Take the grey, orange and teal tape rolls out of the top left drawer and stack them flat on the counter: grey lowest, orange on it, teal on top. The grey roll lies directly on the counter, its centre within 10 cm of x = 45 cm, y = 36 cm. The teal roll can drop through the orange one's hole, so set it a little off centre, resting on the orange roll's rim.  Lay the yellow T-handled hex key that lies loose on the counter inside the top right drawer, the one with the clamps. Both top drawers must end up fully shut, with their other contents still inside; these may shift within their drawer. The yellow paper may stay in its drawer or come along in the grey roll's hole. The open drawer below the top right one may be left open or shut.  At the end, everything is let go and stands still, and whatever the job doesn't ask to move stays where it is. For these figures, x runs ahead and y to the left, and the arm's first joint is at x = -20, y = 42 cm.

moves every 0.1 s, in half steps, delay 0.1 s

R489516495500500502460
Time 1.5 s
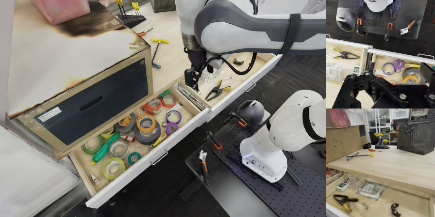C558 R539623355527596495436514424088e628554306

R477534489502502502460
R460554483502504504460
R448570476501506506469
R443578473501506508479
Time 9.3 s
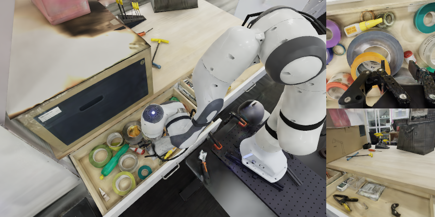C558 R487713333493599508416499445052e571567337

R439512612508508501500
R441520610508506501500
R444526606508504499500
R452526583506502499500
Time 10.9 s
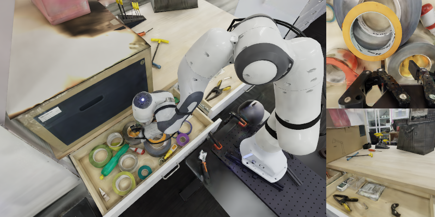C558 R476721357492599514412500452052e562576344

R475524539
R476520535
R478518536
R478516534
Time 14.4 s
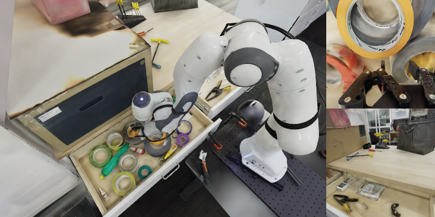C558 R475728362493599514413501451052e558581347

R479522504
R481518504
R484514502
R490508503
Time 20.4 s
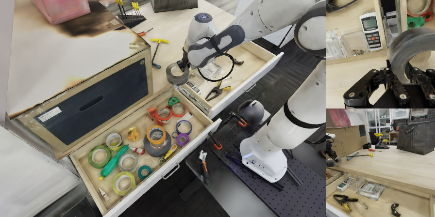C558 R534684434492598517412501452031e600557347

R496492606496496500490
R496494608494496499490
R496494604494496501490
R493492580494496501490
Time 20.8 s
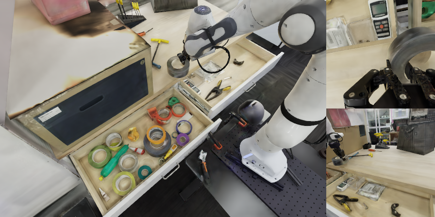C558 R536685448493598517412502452031e596560354

R492498570494496501490
R491500561494496501490
R491500557494496501490
R491496543494496501490
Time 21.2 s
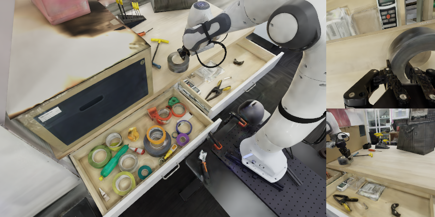C558 R536686458493598517412502452031e594564360

R492502533494496501490
R491508523494496503490
R492510519496494504490
R492508517496494504490
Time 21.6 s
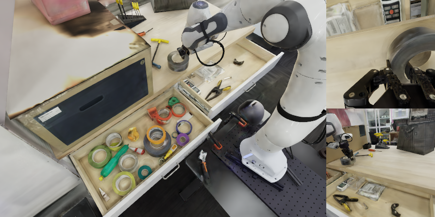C558 R536688462493598517412502452031e592566363

R490506517496496504490
R490504519498496504490
R488504521498496504490
R490504521497496506490
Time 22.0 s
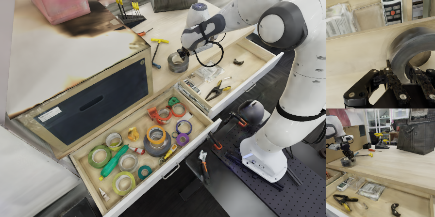C558 R537691462494599515412502452031e591567365

R490500521499496506490
R490496519499496506490
R488492517499496506490
R488488515499496506490
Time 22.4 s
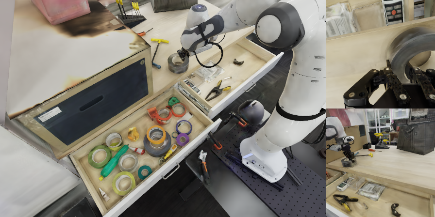C558 R537693463494599515412502452031e591568366

R486488515499496506490
R488488515499496506490
R488490513
R491494507
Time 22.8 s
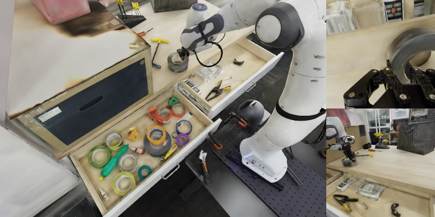C558 R536692464493599515413501451031e591568366

R494498501
R496500498
R498502496
R500500496
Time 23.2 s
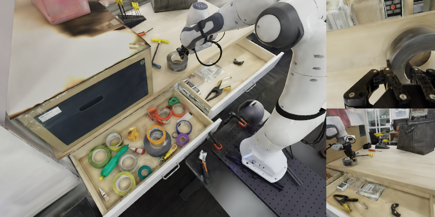C558 R535691465491598515413500450031e591569367

R502500496
R502498496
R502498496
R502498498
hold
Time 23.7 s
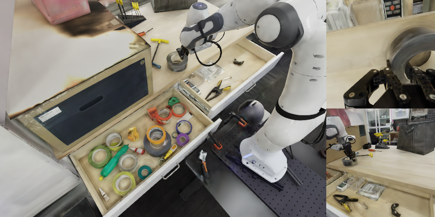C558 R535692465491599515413500450031e591569367

hold
R502502498
R500506498
R500510500
R500514500
R500518500
R500518502
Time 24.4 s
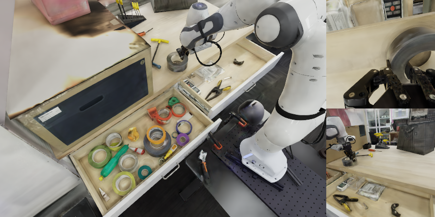C558 R535692465492599514413500450031e591569367

R498514504
R498510504
R497506506
R495504506
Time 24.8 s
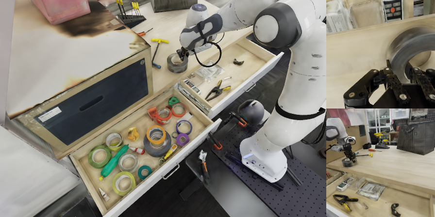C558 R536694464492599513413500450031e590570368

R495504506
R495504506
R495504506502500500514
R495504506502500500513
R497502506502500500513
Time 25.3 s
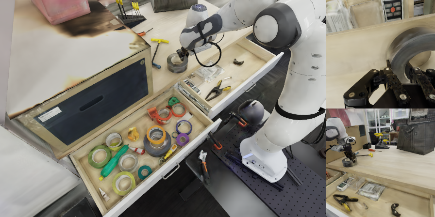C558 R535694465492599514413500450034e590570368

R500504502502500500507
R502508496
R503510494
R503510494
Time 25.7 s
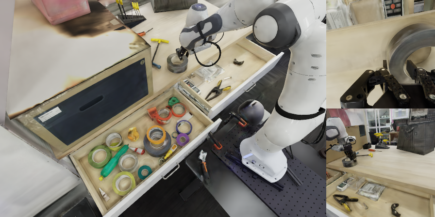C558 R535693466491598515413500450044e590570368

R503506494
R502504496
R502500496
R502498496
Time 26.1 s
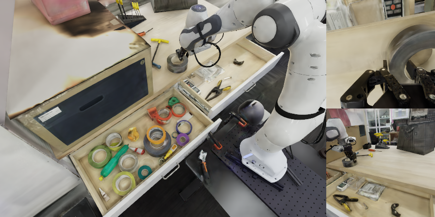C558 R535694466492599515413500450044e590570368

R505488494
R505478493
R507466491
R507454489
R508430479
R510410467
R508416445
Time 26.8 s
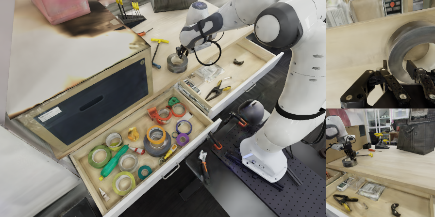C558 R534689466490598516413500450044e591569366

R506428426
R503458404496502496500
R498480391496502496500
R497494387496502496500
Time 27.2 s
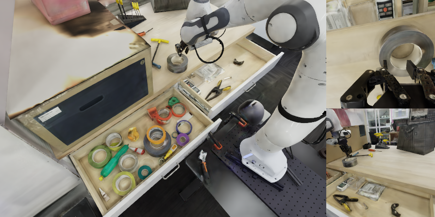C558 R532681458490598516414499450044e594563359

R497498389
R496498393
R495496399
R495494399
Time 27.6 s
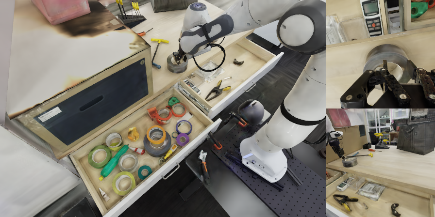C558 R529682443491599514413499450044e596560353

R493494399
R493494401
R491496402
R491498402500500498500
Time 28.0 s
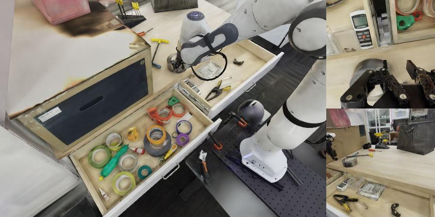C558 R525684429491599514413499450044e597557347

R489502404
R486504408
R484506410500498498500
R482508411
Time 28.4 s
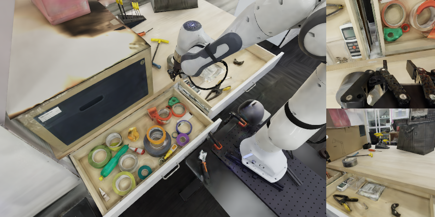C558 R521686414491599513414499449044e598556342

R478510415500498496500
R475512417500498496500
R473514418498498496500
R471518422498496496500
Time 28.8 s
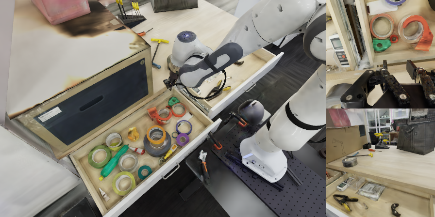C558 R516689401492599511415499447044e597556340

R468522424
R464528425498496496500
R462532427496496496500
R460536429496496496500
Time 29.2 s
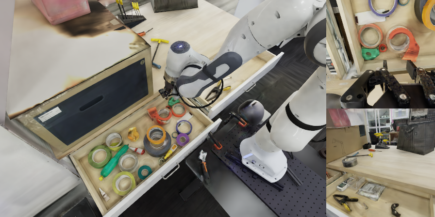C558 R510692388493599509416499445044e595556338

R456536430496496496500
R453536434496496496500
R449536434496494496500
R447536434497494494500
